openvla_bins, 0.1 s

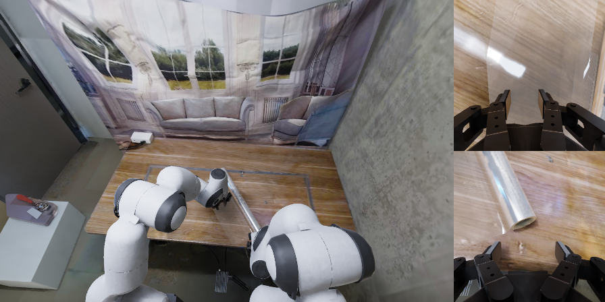R 176 454 1071, 16 10 98, 97 -17 -15, 72. L -34 315 1216, 2 64 77, 89 -36 28, 36. Camera 1145, 2 -66 -75

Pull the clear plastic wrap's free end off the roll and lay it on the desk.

128 128 128 128 128 128 216 128 128 128 127 128 128 52
